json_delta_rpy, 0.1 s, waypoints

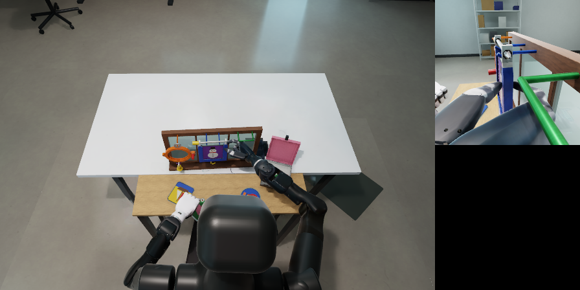R 557 18 239, 7 100 -1, 100 -7 -1, 12, tips 1 93 167, 1 131 179, -12 97 120, -32 101 120, -51 103 118. L 343 138 45, 25 -13 -96, 84 -46 28, 0, tips -13 117 153, -13 147 158, 5 116 106, 20 117 104, 41 119 104. Camera -81 41 1200, 56 1 -83, 3 -100 1

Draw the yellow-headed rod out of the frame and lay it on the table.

{"right": {"position": {"x": 0.4, "y": -0.7, "z": 3.4}, "rotation": {"roll": -0.2, "pitch": -0.8, "yaw": -0.2}, "grip": 0.00, "thumb": {"thumb_x": 0.0, "thumb_y": 0.1, "thumb_z": 0.0}, "index": {"index_x": 0.0, "index_y": -0.5, "index_z": -0.2}}, "left": {"position": {"x": -1.5, "y": 0.6, "z": -1.9}, "rotation": {"roll": 0.0, "pitch": 0.3, "yaw": -0.2}, "thumb": {"thumb_x": 0.0, "thumb_y": -0.5, "thumb_z": 0.2}, "index": {"index_x": 0.0, "index_y": 0.4, "index_z": 0.2}}}
